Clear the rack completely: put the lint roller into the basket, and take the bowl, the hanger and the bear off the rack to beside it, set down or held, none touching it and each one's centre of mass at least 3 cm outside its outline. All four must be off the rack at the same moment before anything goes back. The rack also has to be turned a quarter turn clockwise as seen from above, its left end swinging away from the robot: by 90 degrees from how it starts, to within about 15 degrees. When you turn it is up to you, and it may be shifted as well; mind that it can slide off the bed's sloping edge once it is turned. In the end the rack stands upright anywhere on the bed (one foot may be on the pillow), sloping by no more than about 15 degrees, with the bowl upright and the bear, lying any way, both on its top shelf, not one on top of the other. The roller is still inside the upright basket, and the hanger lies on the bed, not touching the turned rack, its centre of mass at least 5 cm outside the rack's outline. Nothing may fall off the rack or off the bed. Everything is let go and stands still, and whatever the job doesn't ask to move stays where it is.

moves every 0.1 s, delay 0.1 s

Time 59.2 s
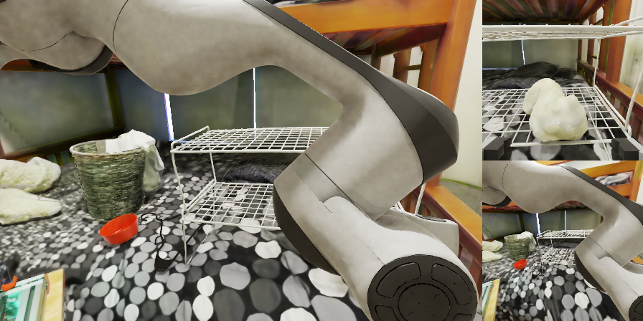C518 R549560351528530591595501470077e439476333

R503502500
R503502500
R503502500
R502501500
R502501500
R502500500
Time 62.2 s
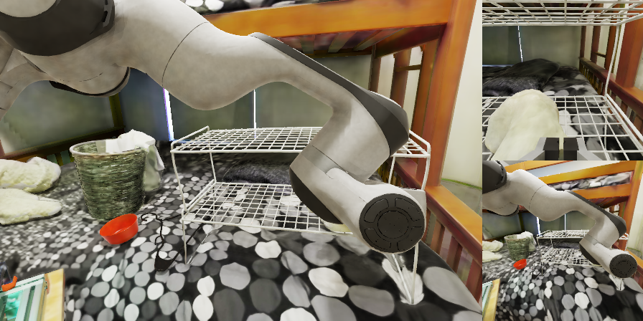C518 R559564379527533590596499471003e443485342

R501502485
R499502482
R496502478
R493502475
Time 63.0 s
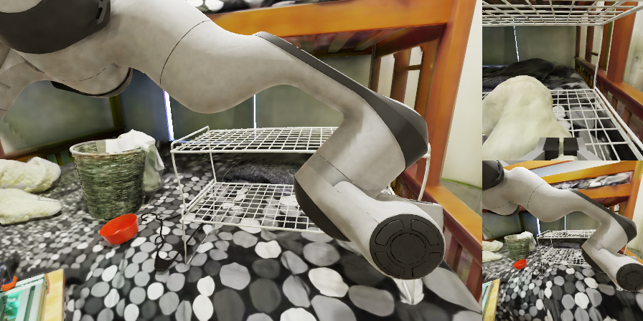C518 R560565369530532590595500468003e444485339

R489491493
R489484496
R489480490501498500540
R488479484501498500540
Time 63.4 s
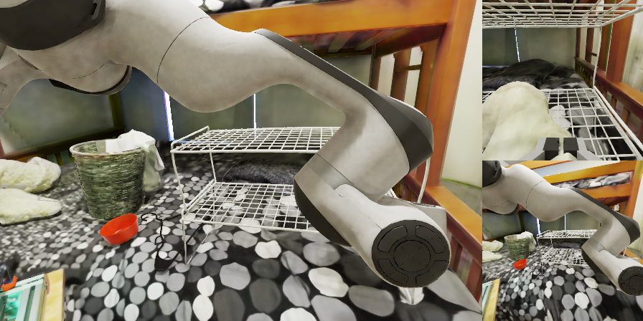C518 R559564367530532590595500469007e444484338

R484485472501499501540
R481492462501499501540
R479497456502499501531
R478499453502499501518
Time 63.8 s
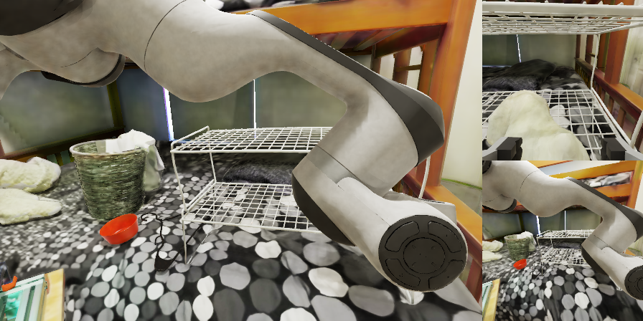C518 R557561360529533590595499469068e442481335

R482498466
R487496481
R491495495
R493495502
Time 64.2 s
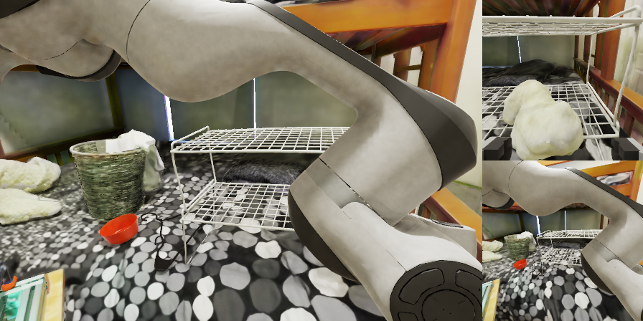C518 R554562349530532590595500468077e442479331

R493496503
R493497503
R494497502
R495497501
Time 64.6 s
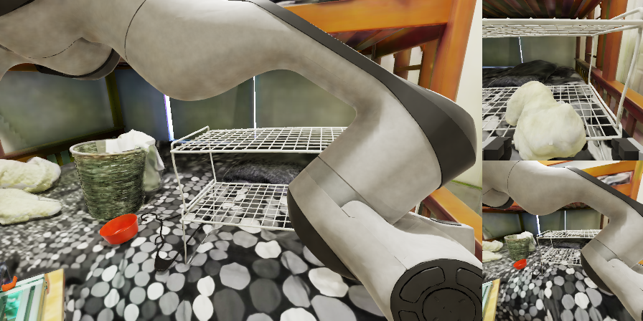C518 R553561350529531590595500470077e442478331

R497498500
hold
hold
hold
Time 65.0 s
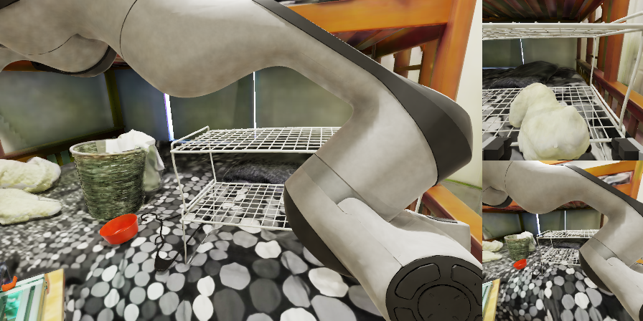C518 R552560350528531591595501470077e441477331

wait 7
R504507500500498521500
R507512501501496540500
R510512501501496539500
R518517500501495548500
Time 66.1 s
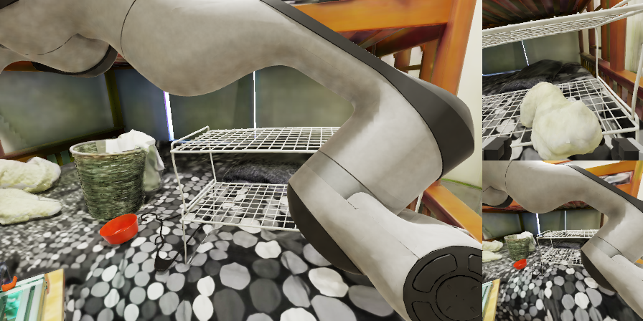C518 R550561351520535592594520472077e442479330

R521525500501494557500
R523530501501492567500
R525532501501492569500
R523530500500493552500
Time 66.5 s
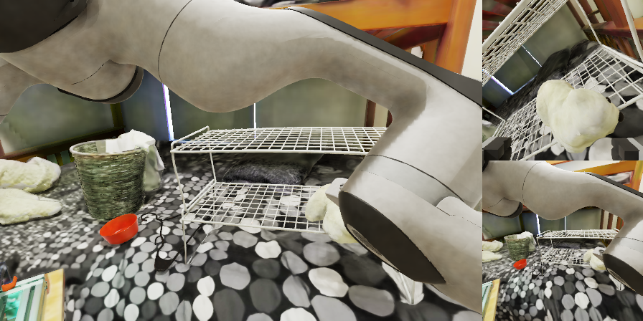C518 R551562351494535593569569478077e451489327

R522530500500492553500
R520527502500492552500
R516519502501492545500
R511515508501494528500
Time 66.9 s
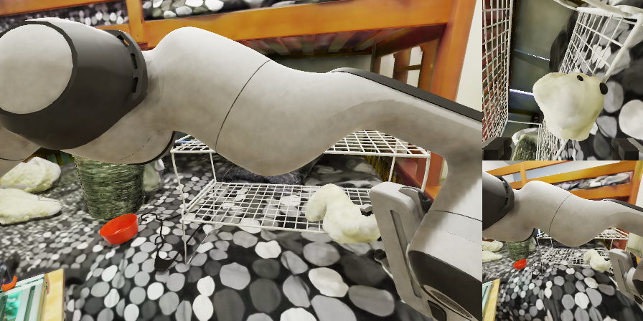C518 R555570352470522593517597482077e463510319

R504512515501496513500
R499507524501498506500
R496502530502499503500
R495501532
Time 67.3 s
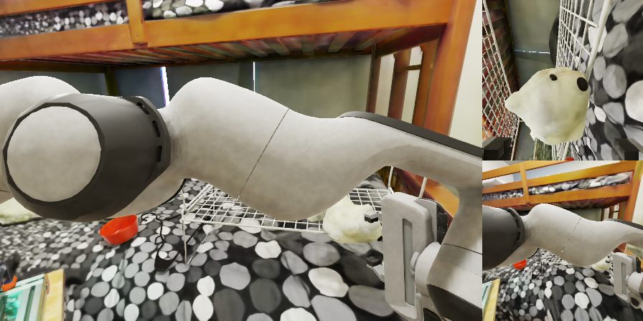C518 R555574355464518591507598483077e466520316

R494502530
R496502524501503501500
R497501518501504501500
R498499514501505500500
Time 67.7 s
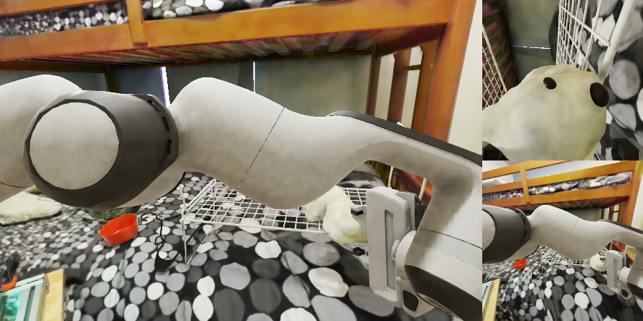C518 R552575364461518590506598483077e465519320

R499499512502505500500
R500499509502504500500
R501499506502504499500
R503499504501504499500
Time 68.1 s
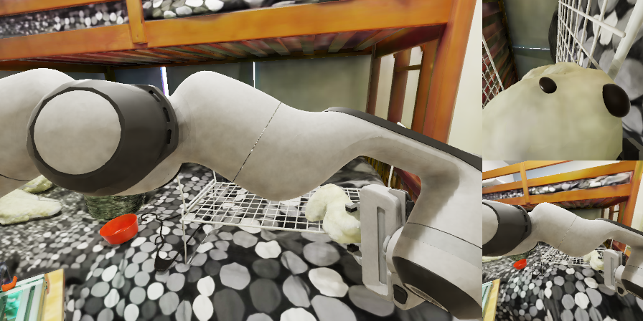C518 R551575367461518591505598483077e464517322

R504499502501504499500
R504498502501504499495
R504498502501503499495
R503498502501503499494
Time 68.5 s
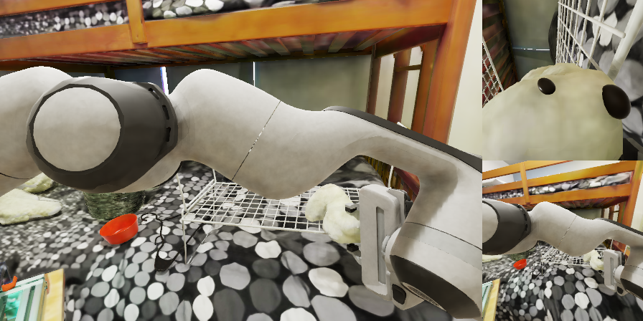C518 R551575367463518591506598483071e464516322

R502498501501502500494
R501499500501501500494
R500500499501501500494
R501500499501500500494
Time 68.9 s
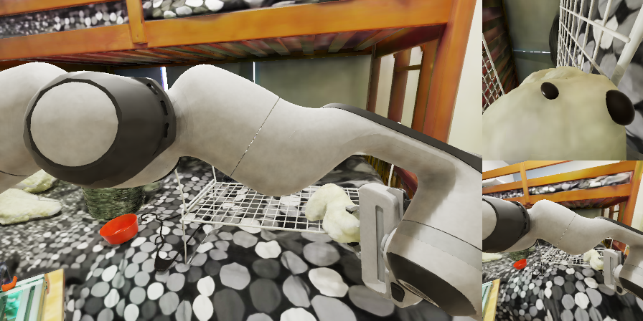C518 R552575368464518592506598483059e464515322

R501500499501500500495
R501499499501500500494
R501499499501500500495
R501499499500500500495
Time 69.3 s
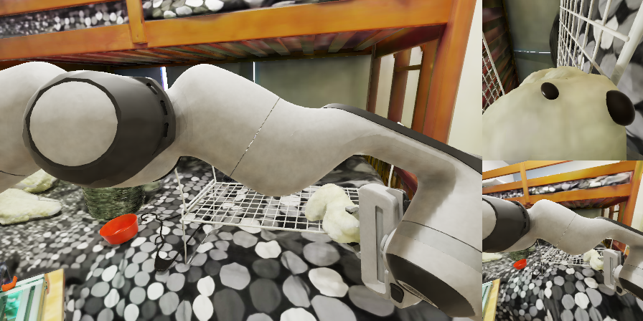C518 R552575368465517592506598484057e464515322

R501499500500500500507
hold
hold
hold
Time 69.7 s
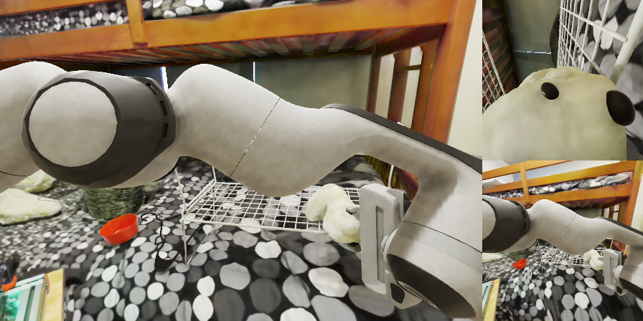C518 R552575367465517592506598484057e464515322

R501492500
R501485499
R508481483
R513480467
R518483451
R520486441
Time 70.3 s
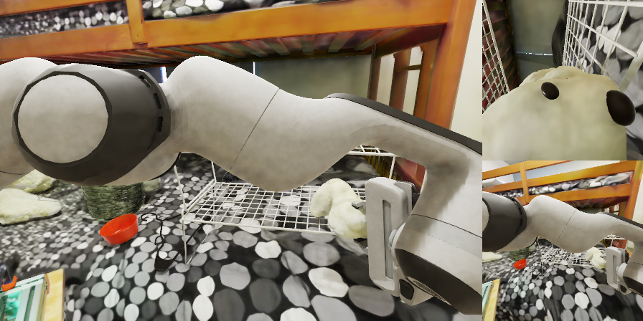C518 R555569362467517593508598484057e464514318

R510491439499503503500
R500496442498507503500
R483500457498513503500
R478500476497510502500
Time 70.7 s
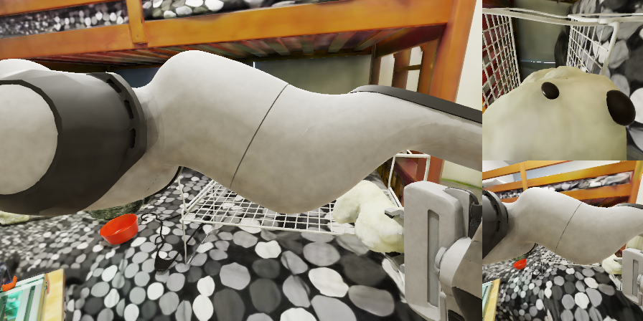C518 R559565344474516595506599485057e464513311

R467496486497515501500
R459492489496519501500
R451491487495523501500
R445489483496526502500
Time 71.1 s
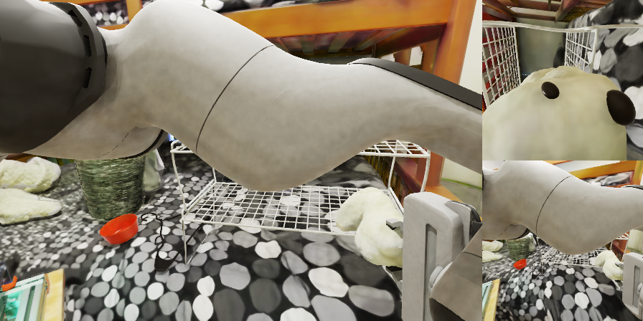C518 R554565337488517598503599483057e459500311

R443487480498528502500
R444486479499529501500
R445487479500530500500
R459490486500522500500
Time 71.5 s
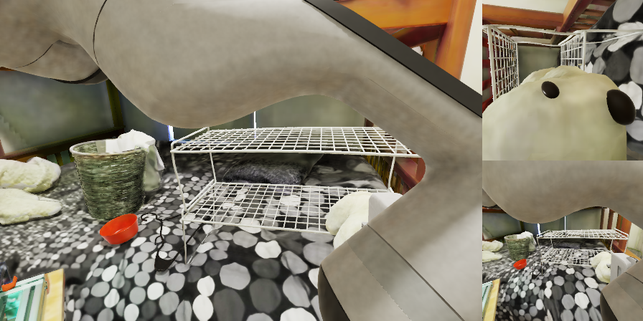C518 R542563331513521597497598480057e446480314

R472492493500514500500
R486494498500507500500
R497497500500504500500
hold
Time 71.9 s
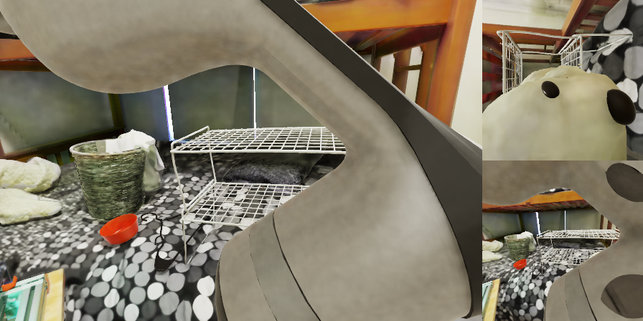C518 R532560329525521595494598480057e436470313

R503501499
R502501499
R501501499
hold
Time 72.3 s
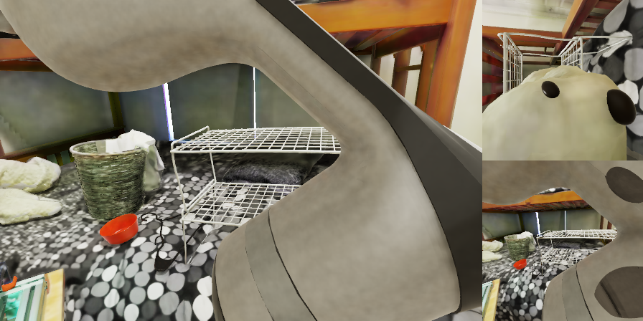C518 R533560329527521594494598480057e435470314

hold
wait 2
R485480505
R470459510498500500500
R455439514
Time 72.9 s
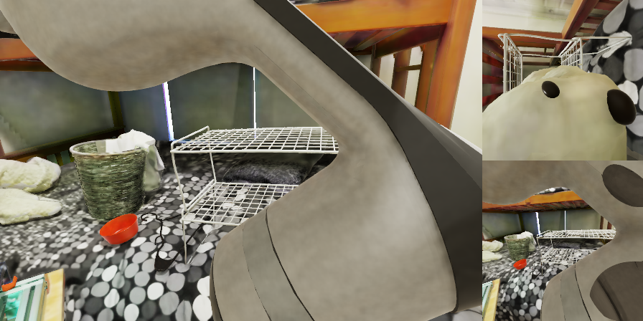C518 R532559329528521594494598480056e433468314

R443424517497499501500
R435417517497499502500
R432417516497499502500
R431421517497499502500
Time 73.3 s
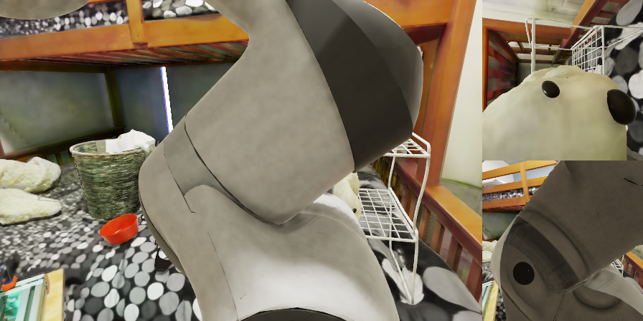C518 R521541334528523593494597478056e413458310

R432426520497499502500
R436435532495499502500
R440443543494499502500
R450458557493499502500
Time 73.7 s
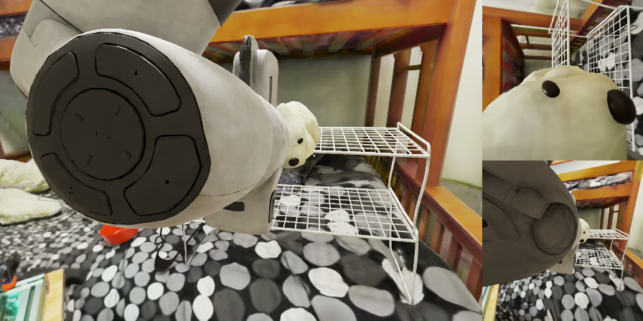C518 R505520342529524593492597477056e385453301

R458472565492498501500
R469486571491498501500
R479495574491499502500
R486499576492500502500
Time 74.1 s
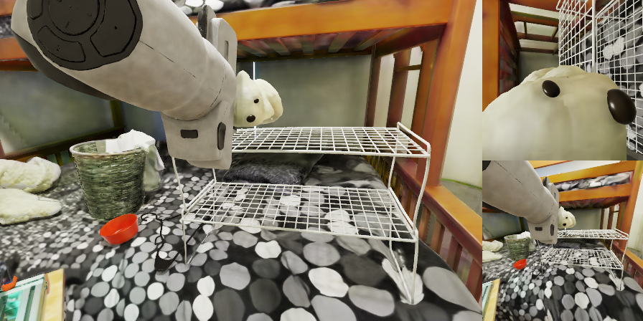C518 R494511362527531591491595470056e370455298

R489501577493501502500
R492501577493501502500
R496501579493500502500
R500501581493500502500
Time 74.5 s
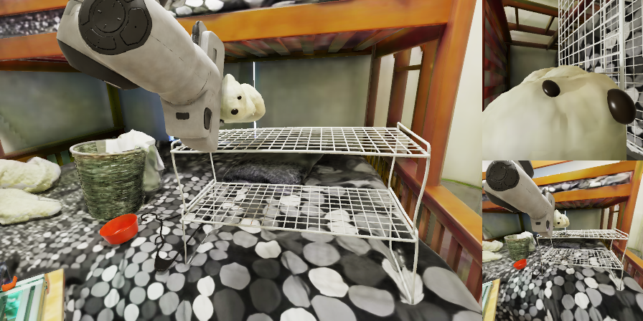C518 R487512384526538589490593464056e371454301

R503503583494500502500
R507513563494501502500
R511523543494501502500
R513524522496501502500
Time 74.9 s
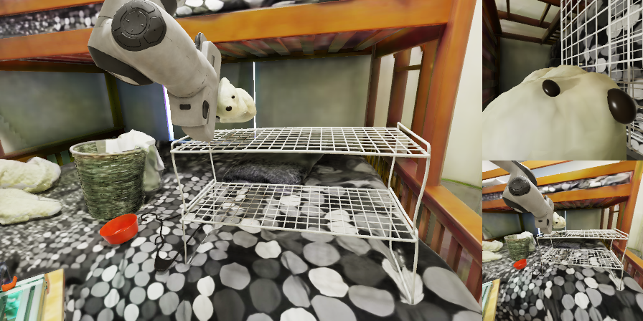C518 R484514405525544586488590458056e378453307

R513520510
R511510506
R510501505
R509496505
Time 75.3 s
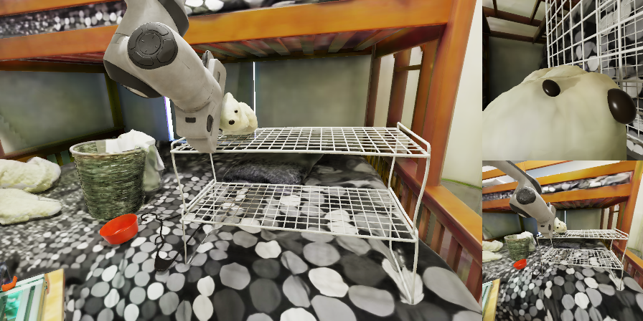C518 R485522408524547585485588456056e383452311

R509495505
R509495505499500498522
R509495505499500498522
R508497505499500498514
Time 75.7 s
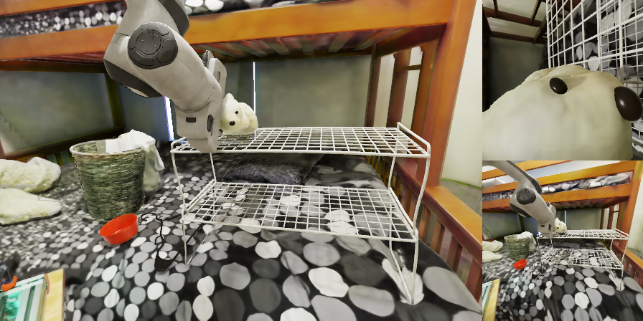C518 R486521408525547585485588456071e383452312

R506500504
R504502503
R502502501
hold
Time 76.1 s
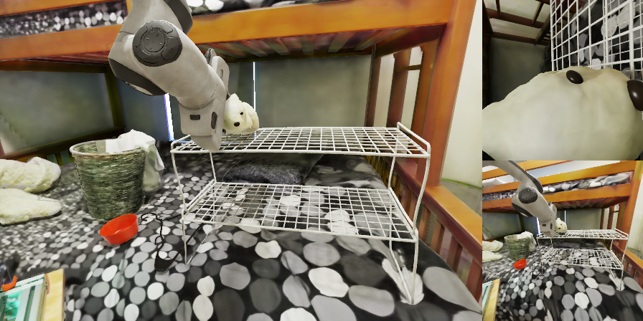C518 R487520409525547585486589456078e384452313

hold
R498499498
R498499499
R498499499
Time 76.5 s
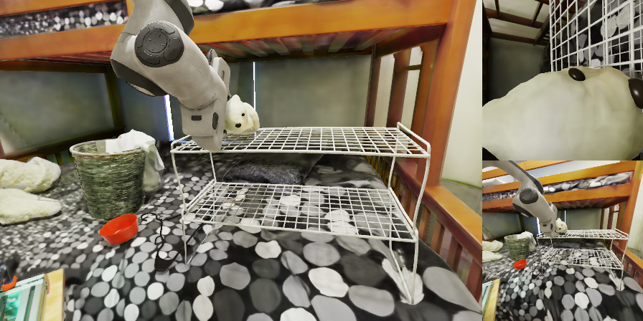C518 R488521409525547585486588455078e385452313

R498499499
R498499498
R498499498
R499499498
R499499498
R499499498
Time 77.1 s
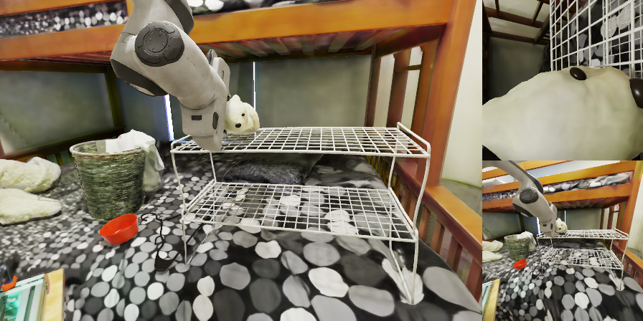C518 R488521409525547584487588455078e384452313

R498499499
R498499499
R496497490
R493496481
R490495473
R487495467
R487493464500498501500
R488492463499496500500
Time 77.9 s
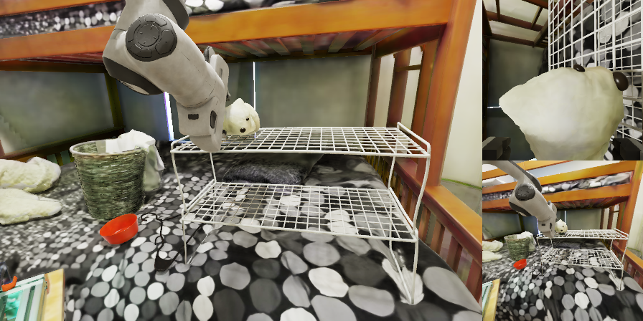C518 R488520403527548583488588453078e381453310

R503487467490488495495
R519482472481481491495
R533478477474477487500
R543475482472475486500
